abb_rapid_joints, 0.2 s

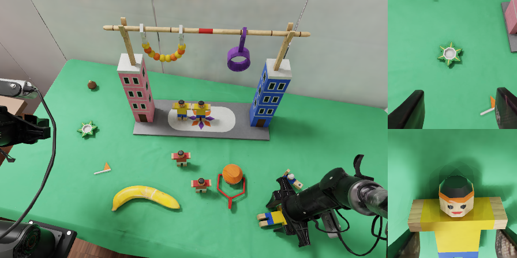R joints -3 98 -33 27 40 43, 193 -248 19, -13 32 -94, -93 -36 1, 56. L joints 6 42 -43 0 54 0, 213 328 269, 64 7 -77, 10 -99 -1, 51. Camera 10 -66 724, 49 11 -86, 21 -98 0
T_ROB_R: MoveAbsJ [-2.9,97.7,-32.8,27.3,40.5,42.9], vmax, fine, tool0;
T_ROB_R: g_MoveTo 56.3;
T_ROB_L: MoveAbsJ [5.8,42.3,-42.7,0.3,54.3,-0.1], vmax, fine, tool0;
T_ROB_L: g_MoveTo 51.4;

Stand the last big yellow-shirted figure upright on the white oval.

T_ROB_R: MoveAbsJ [-2.4,98.7,-32.3,28.6,39.1,41.3], vmax, fine, tool0;
T_ROB_R: g_MoveTo 55.5;
T_ROB_L: g_MoveTo 51.6;
